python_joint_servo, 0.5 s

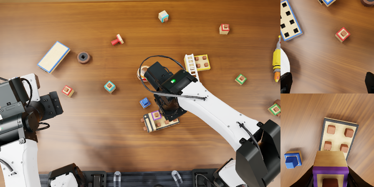R joints 38 97 71 -64 1 100, 234 -66 100, 0 -1 -100, -89 -46 0, 31. L joints 21 58 55 -57 1 3, 235 329 195, 48 14 -86, 28 -96 0, 85. Camera 33 30 903, 31 0 -95, -2 -100 0
right.servo_j([0.658, 1.693, 1.235, -1.113, 0.024, 1.747])
right.gripper.move(0.031)
left.servo_j([0.359, 1.009, 0.959, -0.990, 0.015, 0.045])
left.gripper.move(0.085)

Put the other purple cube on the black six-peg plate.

right.servo_j([0.601, 1.669, 1.138, -1.034, 0.047, 1.868])
right.gripper.move(0.020)
left.gripper.move(0.086)
